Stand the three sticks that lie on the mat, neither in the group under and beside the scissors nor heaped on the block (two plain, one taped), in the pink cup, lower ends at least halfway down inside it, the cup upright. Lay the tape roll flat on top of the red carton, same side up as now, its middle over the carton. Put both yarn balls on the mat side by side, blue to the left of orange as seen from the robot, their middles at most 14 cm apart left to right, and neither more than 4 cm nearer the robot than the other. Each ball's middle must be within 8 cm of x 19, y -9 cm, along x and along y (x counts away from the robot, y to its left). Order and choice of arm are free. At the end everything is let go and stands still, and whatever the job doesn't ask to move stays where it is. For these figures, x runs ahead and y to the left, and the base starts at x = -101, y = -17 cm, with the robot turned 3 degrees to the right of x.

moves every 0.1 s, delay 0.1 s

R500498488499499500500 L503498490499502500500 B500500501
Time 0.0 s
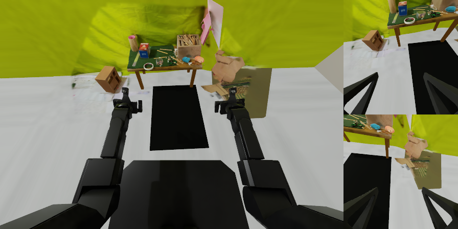C560 R578629347511555583598482499099e582603229 L439629348491555583599513502099e434604230

R499495477498498501500 L505494482498503500500
R499492465497496501500 L508492472497505499500
R502490461496496501500 L510490469496507499500
R502486466497496501500 L505487472498507500500
R501484468498496501500 L506485473498507500500
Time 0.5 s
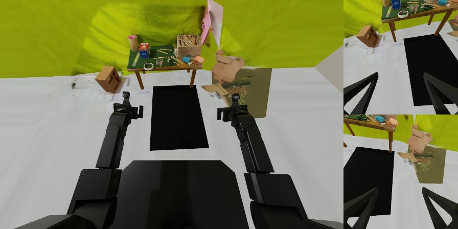C560 R578628333506562578599485505099e585602218 L444628337498561579599511494099e432604222

R500484467497495502500 L508486470496508500500
R501486466497496501500 L509486471497508500500
R503485466497496500500 L507486472497508500500
R499485464496495502500 L510486470496508499500
R501485466497496501500 L508486472497507500500
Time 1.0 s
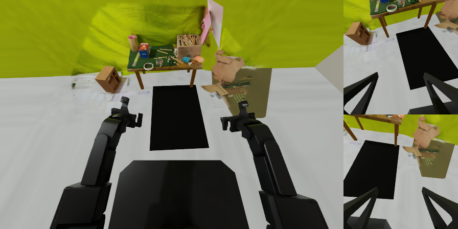C560 R577624317497569573599491513099e590599205 L448624323509568572598508480099e427601212

R501484466497496501500 L508485471497508500500
R499484465497495501500 L508485470496508500500
R501484467497495500500 L506485472497508500500
R500484466496495501500 L508484472497508499500
R500482467497495501500 L506483471496508500500
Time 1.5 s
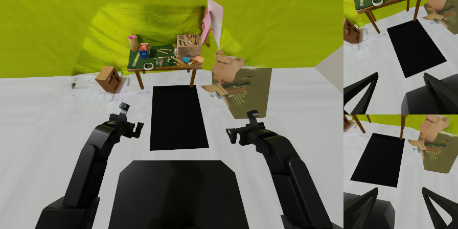C560 R577620300489575566598496521099e596592191 L453619308520574564594504466099e421598203

R501482467497495500500 L506483473497507500500
R500484471497496500500 L504484477498506500500
R500484478498497500500 L504485481498505500500
R499485482 L501487486499503501500
R499487485500498500500 L500488490500502500500
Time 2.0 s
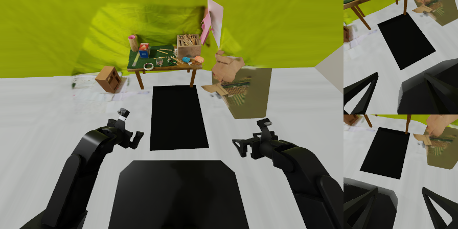C560 R578614286484578560596499526099e601584181 L457613296527579556590500456099e416594198

R498490487499497501500 L500491491500502499500
R499487487 L498488490
R500483485 L498485487500501501500
R498487488 L499488491
R498492495 L499493498
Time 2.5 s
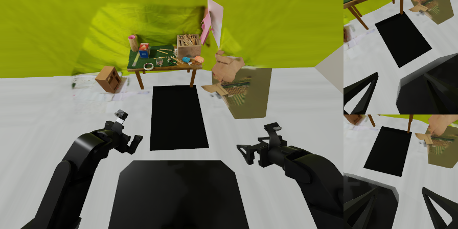C560 R578609280482579558596501529099e603579175 L458609291529579553588499453099e414592195

R499495500 L498497500
R499496501 L498498500
R499496501 L498498501
R499496500 L497498500
R499497501 L498498500
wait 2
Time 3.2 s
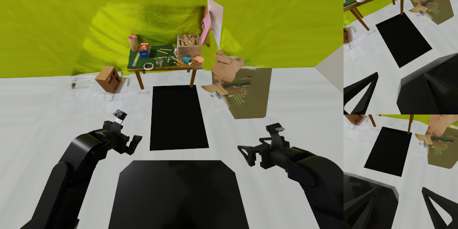C560 R577608279482579559596500529099e603578175 L457608291529579554588500453099e414591195

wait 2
B505501500
B509503500
B514504500
B518505500
B520506500
B520506500
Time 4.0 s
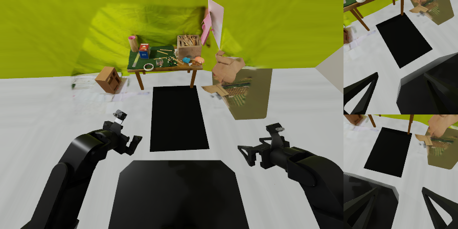C560 R580611279481579559595500530099e606582175 L460612290528579554589500454099e417595193

B520506500
B520506500
B520506500
B520506500
B520506500
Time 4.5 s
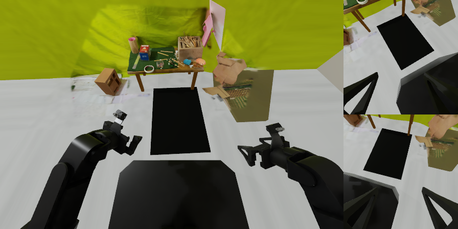C560 R576608280482579559596500529099e602579175 L456609291529579554588500453099e412592196

B520506500
B520506500
B520506500
B520506500
B520506500
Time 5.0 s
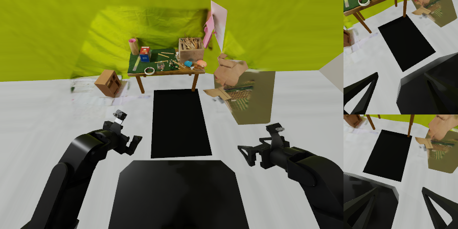C560 R575608278482579559596500530099e601578174 L455608289529579554589500454099e412591193

B520506500
B520506500
B520506500
B520506500
B520506500
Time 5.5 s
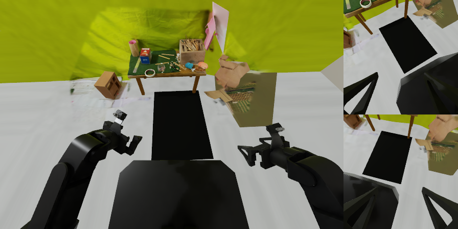C560 R577611282481579558595500530099e604581177 L457611292528579554589500454099e414594196

B520506500
B520506500
B520506500
B520506500
B520506500
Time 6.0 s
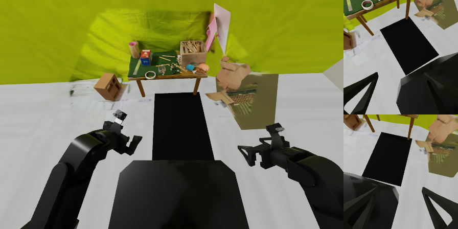C560 R577608279482579559596500529099e602578174 L457608291529579554588500453099e413591195

B520506500
B520506500
B520506500
B520506500
B520506500
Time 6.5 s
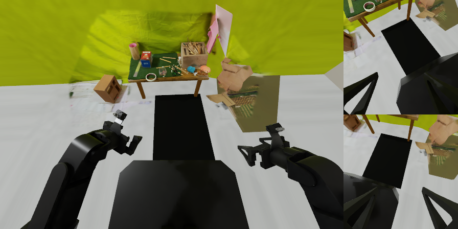C561 R575607282482579559595500530099e602578178 L455607293528579554589500454099e412591196

B520506500
B520506500
B520506500
B520506500
B520506500
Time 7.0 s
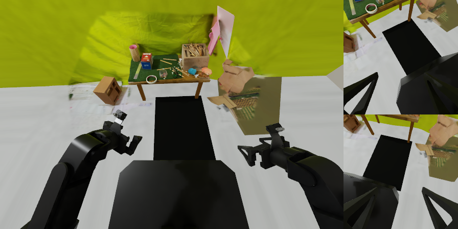C560 R580611282482579559596500529099e605582177 L460612294529579554588500453099e416595198

B520506500
B520506500
B520506500
B520506500
B520506500
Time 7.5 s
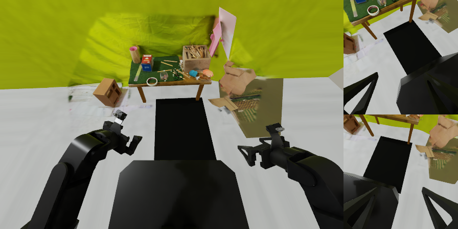C560 R579607280482579559596500529099e604578175 L459608292529579554588500453099e415591196

B520506500
B520506500
B520506500
B520506500
B520506500
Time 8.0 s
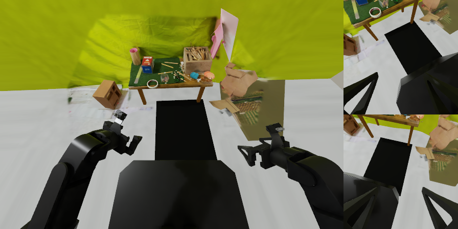C560 R581610283482579559596500529099e607581178 L461610294529579554588500453099e418594198

B520506500
B520506500
B520506500
B520506500
B520506500
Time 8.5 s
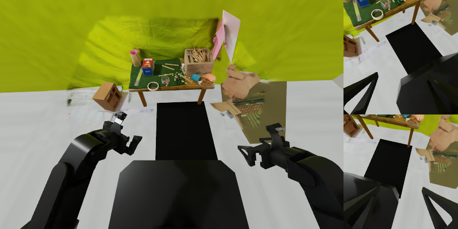C560 R580611282482579559596500530099e606581177 L460611293529579554589500454099e416594197

B520506500
B520506500
B520506500
B520506500
B519506500
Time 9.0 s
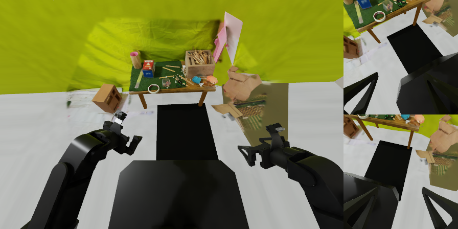C560 R579611283482579559596500529099e605581178 L459611294529579554588500453099e416595198

B519506500
B519506500
B520506500
B520506500
B520506500
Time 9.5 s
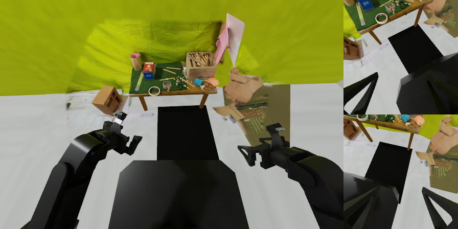C559 R574608284483579559596500528099e599579179 L454608297529579554588500452099e409592201

B520506500
B520506500
B520506500
B520506500
B520506500
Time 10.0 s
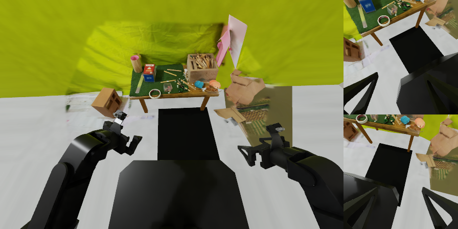C560 R575613286482579559595500530099e601583181 L455613297528579554589500454099e412597200

B520506500
B520506500
B520506500
B520506500
B520506500
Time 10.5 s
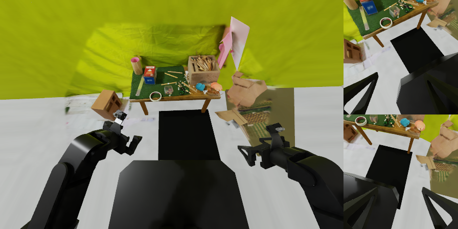C560 R578610282482579559596500529099e604581177 L458610293529579554588500453099e414594197

B520506500
B520506500
B520506500
B520506500
B520506500
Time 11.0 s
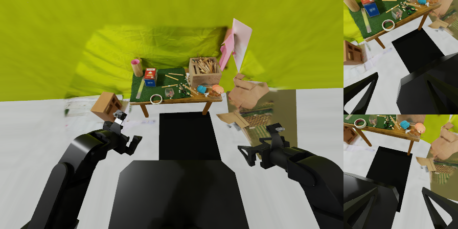C560 R577610279482579559596500529099e602580174 L457610291529579554588500453099e413594195

B520506500
B520506500
B520506500
B520506500
B520506500
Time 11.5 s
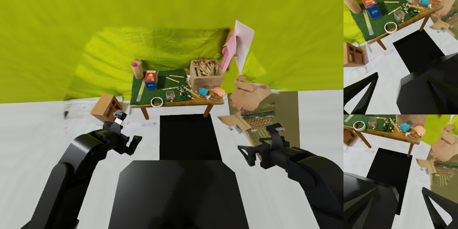C560 R577608280481579559595500530099e604578175 L457608290528579554589500454099e414592194

B520506500
B520506500
B520506500
B520506500
B520506500
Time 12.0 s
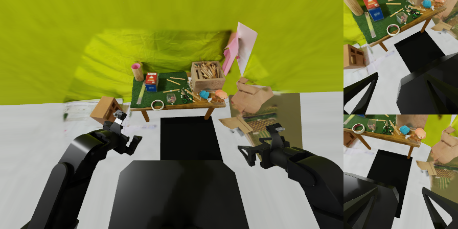C560 R576610275481579558595500530099e603580171 L455610285528579554589500454099e413594188

B520506500
B520506500
B520506500
B520506500
B520506500
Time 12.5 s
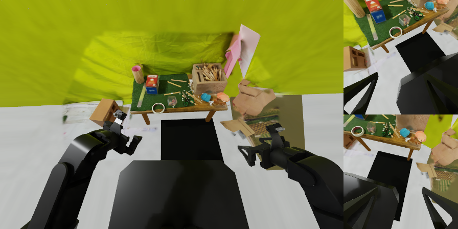C560 R577611281482579559596500529099e603581176 L457611292529579554588500453099e414594196

B520506500
B520506500
B520506500
B520506500
B520506500
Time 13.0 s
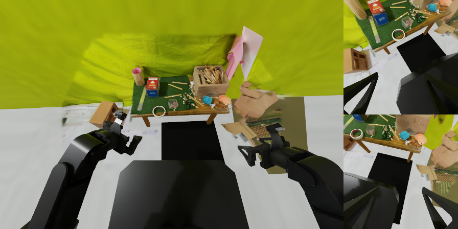C560 R577610278482579559596500529099e603580174 L457610289529579554588500453099e413594193

B520506500
B520506500
B520506500
B520506500
B520506500
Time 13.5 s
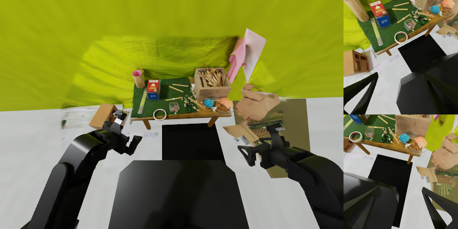C560 R578607280482579559596500529099e604578176 L458607292529579554588500453099e414591196

B520506500
B520506500
B520506500
B520506500
B520506500
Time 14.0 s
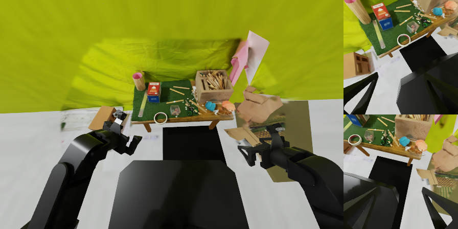C561 R579612281481579558595500531099e606582177 L459612291528579554589500454099e416596194

B520506500
B520506500
B520506500
B520506500
B520506500
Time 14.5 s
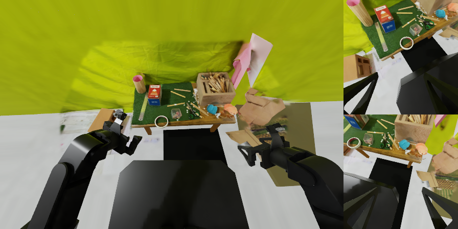C560 R577612280482579559595500530099e603583175 L457613291528579554589500454099e413596194

B520506500
B520506500
B520506500
B520506500
B520506500
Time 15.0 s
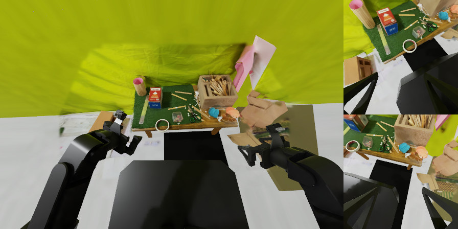C561 R576610278483579559596500527099e600580173 L456610292530579553587500451099e410594197

B520506500
B519506500
B519506500
B519506500
B520506500
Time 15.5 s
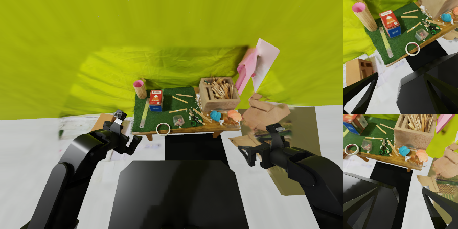C560 R574611282482579559596500530099e600581178 L453611293529579554589500454099e410595197

B520506500
B520506500
B520506500
B520506500
B520506500
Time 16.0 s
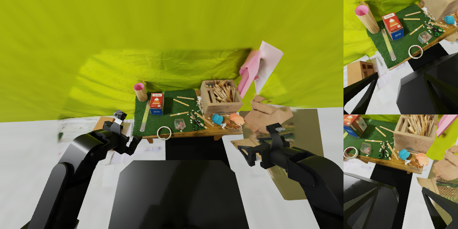C560 R576610280481579559595500530099e603581176 L456610290528579554589500454099e413594194

B520506500
B520506500
B520506500
B520506500
B520506500
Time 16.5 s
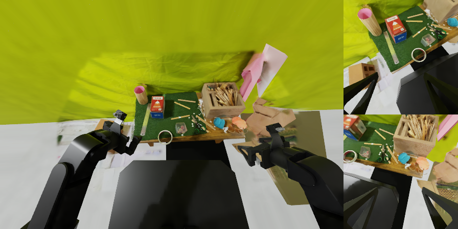C560 R578609281482579559596500529099e604580176 L458609293529579554588500453099e414593197

B520506500
B520506500
B520506500
B520506500
B520506500
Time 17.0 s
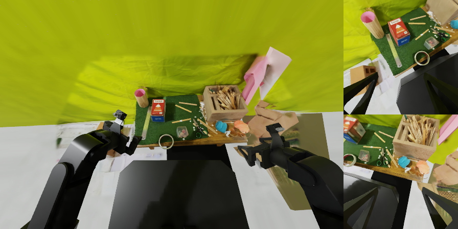C560 R578609280482579559596500529099e603580175 L458610292529579554588500453099e414593196

B520506500
B520506500
B520506500
B520506500
B520506500
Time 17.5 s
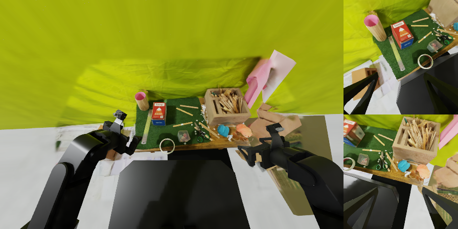C561 R575611279482579559596500529099e601582174 L454611290529579554588500453099e411595194

B520506500
B520506500
B520506500
B520506500
B515505500
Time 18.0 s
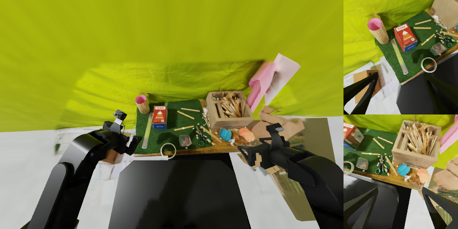C560 R577609280482579559596500530099e604580175 L457609291529579554589500454099e414593195

B510503500
B506502500
hold
hold
hold
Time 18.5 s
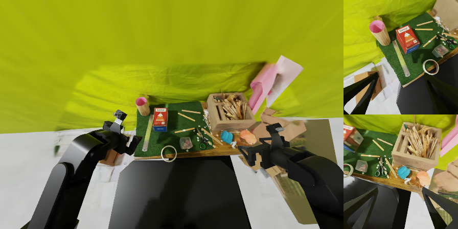C561 R576611279482579559596500529099e602582174 L456612291529579554588500453099e412595195

hold
L512505506500504501460
L524510512499507501460
L533512517499513502460
L534512517499517504474
L532513515498518505490
